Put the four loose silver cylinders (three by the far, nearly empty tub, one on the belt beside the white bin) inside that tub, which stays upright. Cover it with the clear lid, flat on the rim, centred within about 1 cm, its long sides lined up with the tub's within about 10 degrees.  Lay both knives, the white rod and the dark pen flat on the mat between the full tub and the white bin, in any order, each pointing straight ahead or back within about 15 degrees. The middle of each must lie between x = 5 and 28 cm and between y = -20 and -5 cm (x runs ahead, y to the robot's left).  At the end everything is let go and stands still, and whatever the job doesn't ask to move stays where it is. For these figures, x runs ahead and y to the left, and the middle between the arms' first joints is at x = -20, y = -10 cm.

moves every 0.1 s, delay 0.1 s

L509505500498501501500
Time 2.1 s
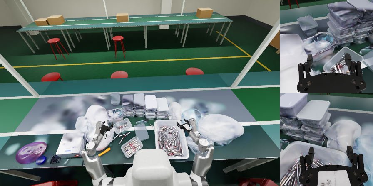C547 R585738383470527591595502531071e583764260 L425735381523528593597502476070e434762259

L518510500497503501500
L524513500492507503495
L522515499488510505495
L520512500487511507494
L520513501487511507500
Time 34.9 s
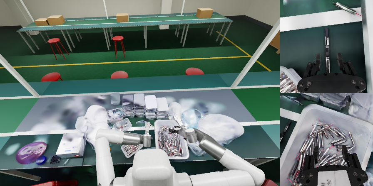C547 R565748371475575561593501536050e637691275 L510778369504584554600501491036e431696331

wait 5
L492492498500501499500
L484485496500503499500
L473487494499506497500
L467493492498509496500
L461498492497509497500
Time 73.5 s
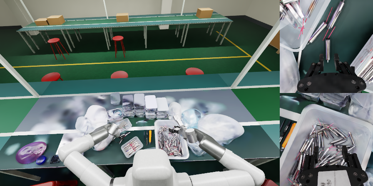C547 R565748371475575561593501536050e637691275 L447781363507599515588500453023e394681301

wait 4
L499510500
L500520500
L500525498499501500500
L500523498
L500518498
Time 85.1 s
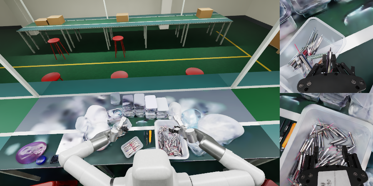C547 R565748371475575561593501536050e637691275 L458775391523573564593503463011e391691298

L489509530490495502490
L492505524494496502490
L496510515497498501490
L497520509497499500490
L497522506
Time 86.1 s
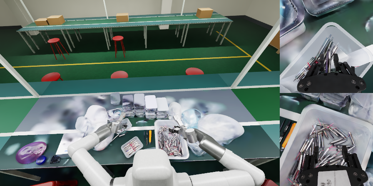C547 R565748371475575561593501536050e637691275 L453784402518581556595501469020e399693309

hold
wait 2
L500491500
L500482500
L500471502501500500540
L500466502501500500540
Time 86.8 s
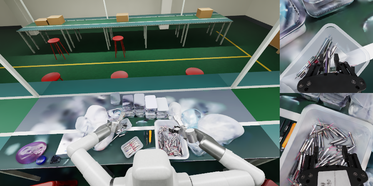C547 R565748371475575561593501536050e637691275 L453781402518581555595500469028e398691308

L500477502501500500536
L500490502501500500517
L499499499500500500506
hold
hold
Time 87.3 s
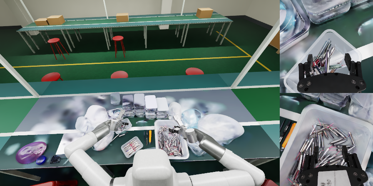C547 R565748371475575561593501536050e637691275 L453774402518581556595501469069e397689307

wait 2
L502499500e501500501
L507497501503498499500e501499501
L514494500506495498500e502498502
L520493496506493497500e504496504
L522492491506491496500e504495505
L519492485506488496500e505495505
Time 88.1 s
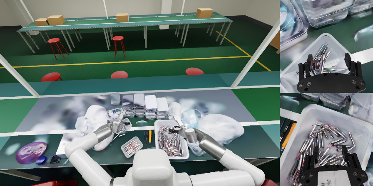C547 R565748371475575561593501536050e637691275 L457771402514576564598500478069e398687307

L514495476505485496500e505495505
L508499468502483497500e505494505
L500504459498481498500e506494505
L493507453496480499500e506494505
L489510449494481500500e505494505
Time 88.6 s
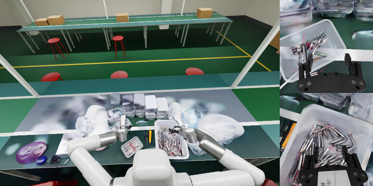C547 R565748371475575561593501536050e637691275 L459770388495573569599495512069e400685309

L486510448493482501500e505495504
L486508452493485502500e504496504
L489506462495489502500e503497503
L494504477497494501500e503498502
L499502490e502499501
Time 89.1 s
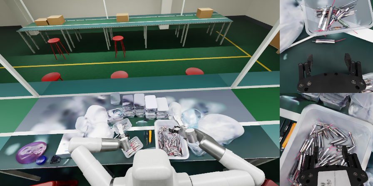C547 R565748371475575561593501536050e637691275 L453774365476579557592500539069e401683311

L500500498
hold
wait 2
L498509507
L496518515
L492527519499499501500
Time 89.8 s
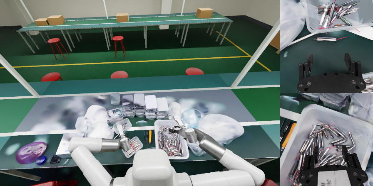C547 R565748371475575561593501536050e637691275 L452776366476579556592500540069e402684311

L491530521e502524505
L493522514e499523501
L494519510
L494520513500498499500
L494518513
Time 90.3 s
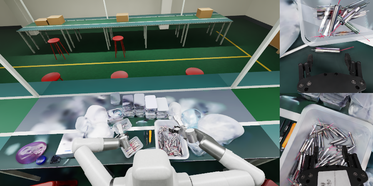C547 R565748371475575561593501536050e637691275 L449787374475579556591500540069e403691313

L496514509
L499507505500500500481e499510499
L500503501500500500481e498508498
L500501499500500500487
L499501499500500500491
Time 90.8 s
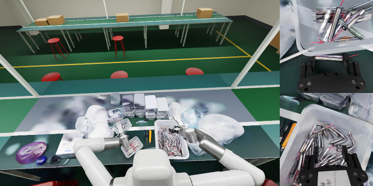C547 R565748371475575561593501536050e637691275 L448791377475579556591500541060e403695314

L499501499500500500491
L499501499499500500491
L499490495
L499479491
L501463495
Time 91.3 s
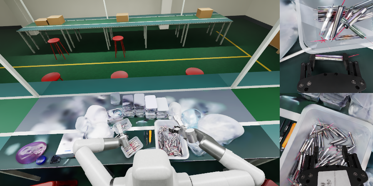C547 R565748371475575561593501536050e637691275 L447789375475580555591501541060e402694313

L502454499
L502467503
L501486503
hold
hold
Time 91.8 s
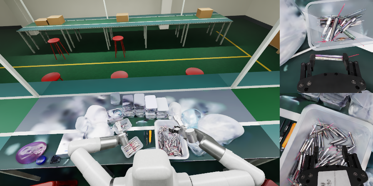C547 R565748371475575561593501536050e637691275 L447777374475580555591500541060e399688309

hold
L501495511501501500490
L503490521501502500490
L505491533501504500490
L506494538501506500490
L504497538501506500490
L504501537501506500490
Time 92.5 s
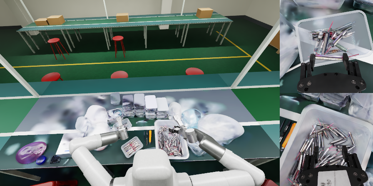C547 R565748371475575561593501536050e637691275 L449775386479580557594500534060e401688311

L505506537500506500490e509514509
L504508530500505501490e507518507
L503517522500503500490
L504524517500503500490
L502524510
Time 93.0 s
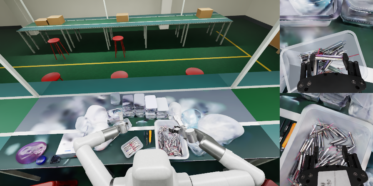C547 R565748371475575561593501536050e637691275 L450779401484579559597500526060e405692315

L501522503e503518502
L501513500500500500514e500514499
L501507498499500499511
L500503499499500499508
hold
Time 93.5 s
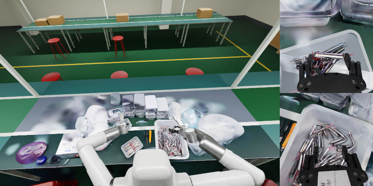C547 R565748371475575561593501536050e637691275 L450785403485579559597500525068e407698317

hold
hold
hold
L499491500
L500482500
L501471501501500500462
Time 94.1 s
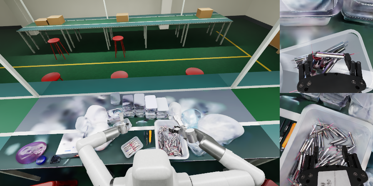C547 R565748371475575561593501536050e637691275 L450784403485580558597500525069e406697316

L502465501501500500462
L501476502501500500473e494497495
L502489502501501500491e497503497
hold
hold
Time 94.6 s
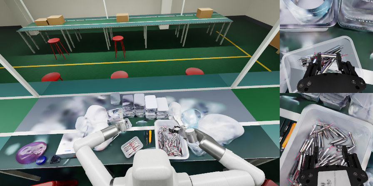C547 R565748371475575561593501536050e637691275 L450774403484579559597500525032e404694314

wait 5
L494498494500502500500
L489495487499505500500
L488496486498512500500
L490497489498517500500
L489498489498518500500
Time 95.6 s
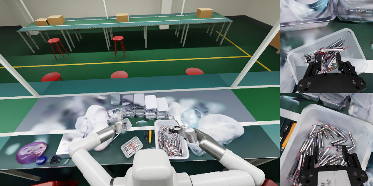C547 R565748371475575561593501536050e637691275 L448773398493580559599501511031e398693308

L489498489498519500500
L489499488498519500500
L488499488498518500500
L488500489497518500500
L488499490497518501500
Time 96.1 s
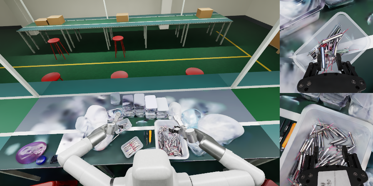C547 R565748371475575561593501536050e637691275 L444773392514583555597500475031e390690297

L487499490498518501500
L488499490498518501500
L488500490498518502500
L489499491498518502500
L488500490498518501500
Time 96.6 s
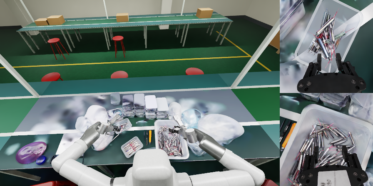C547 R565748371475575561593501536050e637691275 L440773386530585543582500442031e388688291

L488500491499518501500
L488501490499518502500
L489501490499519502500
L490502491499519502500
L491503491499519503500
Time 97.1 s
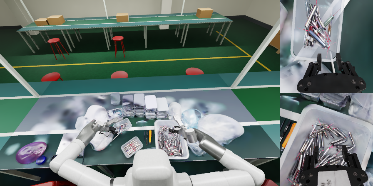C547 R565748371475575561593501536050e637691275 L435774379540587528557500418031e388686291

L492505491499519503500
L492505491499519502500
L493508492499519502500
L494509494499517503500
L497508495499511502500
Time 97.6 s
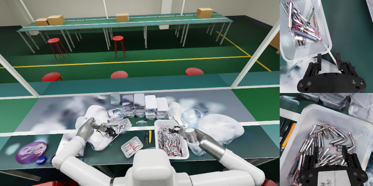C547 R565748371475575561593501536050e637691275 L432776374544589512525501403031e390685295

L499507498500506501500e502506505
L500508499500505501500e501507503
L501507499500504500500
L501507499500504500500
L501507499499504501500
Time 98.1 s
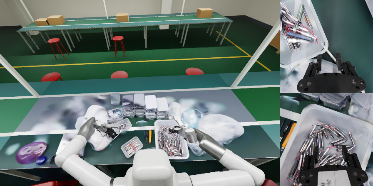C547 R565748371475575561593501536050e637691275 L431779373543590507515501401031e391687297

L501507499499504501500
L501504500
L500502500
hold
hold
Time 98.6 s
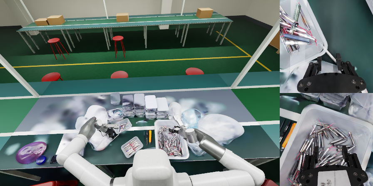C547 R565748371475575561593501536050e637691275 L432782373543590505510500401031e392688299

hold
L502507500500495500500
L503513500500489500500
L505520497499491500500
L506522498499495500500
L506519499
L504515499
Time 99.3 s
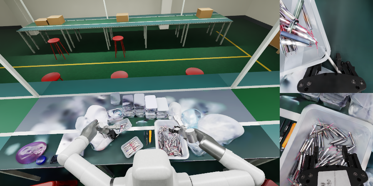C547 R565748371475575561593501536050e637691275 L433788373542590510522501402031e392689299

L505508497500497500495
L507503494500494500495
L507500492500490500494
L507500492500488499500
L504500495499488499500
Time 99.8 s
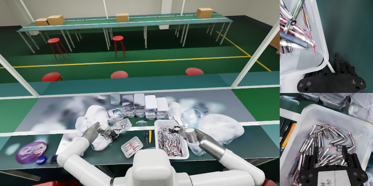C547 R565748371475575561593501536050e637691275 L436792373540590514531501405026e391691298

L500501499499488499500
L499503500500493500484
L499504499500498500485
L500504498499500500482
L500503497499500500490
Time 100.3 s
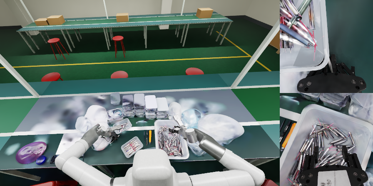C547 R565748371475575561593501536050e637691275 L437792373539590520545501411009e389691295

L500502497499500500493
L500502497499500500493
L500502497499500500493
L505499489
L510496480
L515489472
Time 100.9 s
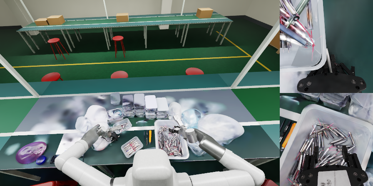C547 R565748371475575561593501536050e637691275 L438792370538590520545500411007e389691294

L515484475
L513483481
L508489489
L504476495
L503461497
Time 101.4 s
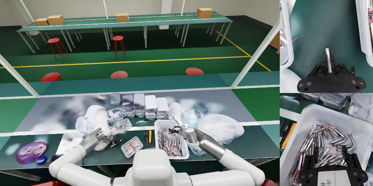C547 R565748371475575561593501536050e637691275 L444788360539590519545499411006e386690286

L503468502
L502486504
L499497502
L499498502
L500498503
L500498503
L500498502
L500499501
L500499501
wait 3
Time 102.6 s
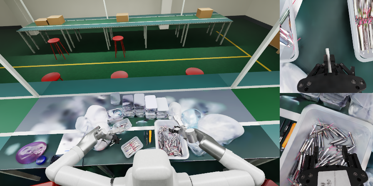C547 R565748371475575561593501536050e637691275 L445778359539590519545500411006e385688282

hold
L510497502498496500495
L520493503497491499495
L531492503495488498495
L535493502494486498495
L537494503494486498495
L538494502495486497495
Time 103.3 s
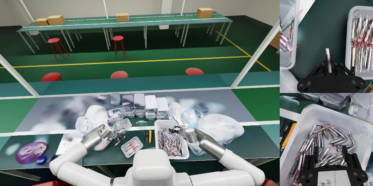C547 R565748371475575561593501536050e637691275 L456774362537590521564492423006e387688288

L525497500497492498495
L526497500497493498495
L531495503496488498495
L530495502497491498495
L530494504499492498495
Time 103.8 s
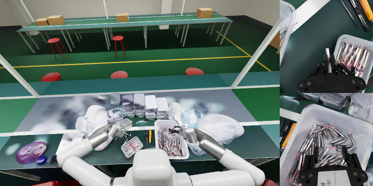C547 R565748371475575561593501536050e637691275 L470771364537590524578484439006e391689298

L533493507499490498495
L537492506499491498495e520492525
L533491511499491499495
L529489517500491500495
L530487519501492500495
